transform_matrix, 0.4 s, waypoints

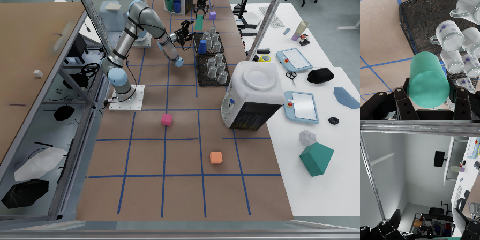R 538 118 270, 90 38 20, 24 -4 -97, 87. L 597 354 214, -8 -47 -88, 98 -21 3, 61. Camera 432 -1123 1004, -2 48 -88, 100 0 -2
right matrix: 0.364 0.239 0.900 0.538 -0.922 -0.043 0.384 0.118 0.131 -0.970 0.205 0.270; gripper: 0.087
left matrix: 0.196 0.978 -0.078 0.597 0.857 -0.209 -0.471 0.354 -0.476 0.026 -0.879 0.214; gripper: 0.061

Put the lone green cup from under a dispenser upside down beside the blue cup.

right matrix: 0.362 0.240 0.900 0.539 -0.923 -0.042 0.383 0.118 0.130 -0.970 0.207 0.271; gripper: 0.088
left matrix: 0.215 0.977 0.002 0.606 0.977 -0.215 -0.010 0.392 -0.010 0.004 -1.000 0.166; gripper: 0.021
